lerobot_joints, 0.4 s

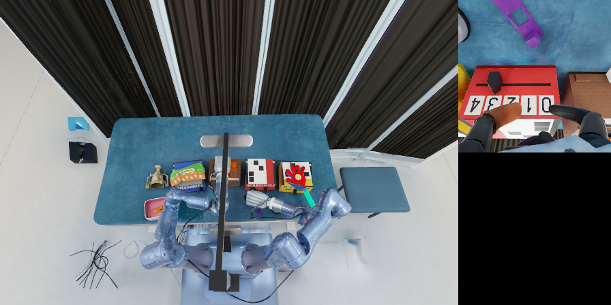R joints 43 -69 -7 -98 -111 58 -58, 322 -139 122, 57 -3 -82, 4 100 -1, 30, tips 3 100 112, -8 127 135, -13 79 74, -29 84 66, -47 88 59. L joints -76 -113 -39 -87 8 89 78, 460 1 146, 10 -25 -96, 99 -4 12, 15, tips -3 104 108, 14 122 133, 23 76 91, 36 81 75, 55 88 71. Camera -86 -26 1383, 46 1 -89, -1 -100 -2
{"right_j1.pos": 42.9, "right_j2.pos": -68.9, "right_j3.pos": -6.9, "right_j4.pos": -97.8, "right_j5.pos": -110.8, "right_j6.pos": 57.9, "right_j7.pos": -57.9, "right_grip.pos": 30, "right_thumb_x.pos": 2.6, "right_thumb_y.pos": 100.5, "right_thumb_z.pos": 112.1, "right_index_x.pos": -8.5, "right_index_y.pos": 126.9, "right_index_z.pos": 135.1, "right_middle_x.pos": -12.9, "right_middle_y.pos": 78.5, "right_middle_z.pos": 73.9, "right_ring_x.pos": -28.9, "right_ring_y.pos": 84.3, "right_ring_z.pos": 65.7, "right_little_x.pos": -46.5, "right_little_y.pos": 87.7, "right_little_z.pos": 58.8, "left_j1.pos": -75.8, "left_j2.pos": -113.1, "left_j3.pos": -38.9, "left_j4.pos": -86.8, "left_j5.pos": 8.2, "left_j6.pos": 89.3, "left_j7.pos": 77.7, "left_grip.pos": 14, "left_thumb_x.pos": -3.2, "left_thumb_y.pos": 104.2, "left_thumb_z.pos": 107.5, "left_index_x.pos": 14.4, "left_index_y.pos": 121.7, "left_index_z.pos": 132.5, "left_middle_x.pos": 22.8, "left_middle_y.pos": 75.9, "left_middle_z.pos": 91.4, "left_ring_x.pos": 36.4, "left_ring_y.pos": 81.4, "left_ring_z.pos": 75.5, "left_little_x.pos": 54.8, "left_little_y.pos": 87.6, "left_little_z.pos": 71.5}

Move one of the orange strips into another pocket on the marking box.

{"right_j1.pos": 42.9, "right_j2.pos": -68.9, "right_j3.pos": -6.9, "right_j4.pos": -97.9, "right_j5.pos": -110.8, "right_j6.pos": 57.9, "right_j7.pos": -57.9, "right_grip.pos": 36, "right_thumb_x.pos": 2.8, "right_thumb_y.pos": 100.9, "right_thumb_z.pos": 111.3, "right_index_x.pos": -8.4, "right_index_y.pos": 126.7, "right_index_z.pos": 135.0, "right_middle_x.pos": -12.9, "right_middle_y.pos": 78.5, "right_middle_z.pos": 73.9, "right_ring_x.pos": -28.9, "right_ring_y.pos": 84.3, "right_ring_z.pos": 65.7, "right_little_x.pos": -46.5, "right_little_y.pos": 87.7, "right_little_z.pos": 58.8, "left_j1.pos": -76.0, "left_j2.pos": -112.0, "left_j3.pos": -38.3, "left_j4.pos": -87.7, "left_j5.pos": 5.6, "left_j6.pos": 88.5, "left_j7.pos": 76.4, "left_grip.pos": 0, "left_thumb_x.pos": -3.2, "left_thumb_y.pos": 104.1, "left_thumb_z.pos": 107.7, "left_index_x.pos": 14.4, "left_index_y.pos": 121.7, "left_index_z.pos": 132.5, "left_middle_x.pos": 22.8, "left_middle_y.pos": 75.9, "left_middle_z.pos": 91.4, "left_ring_x.pos": 36.4, "left_ring_y.pos": 81.4, "left_ring_z.pos": 75.5, "left_little_x.pos": 54.8, "left_little_y.pos": 87.6, "left_little_z.pos": 71.5}
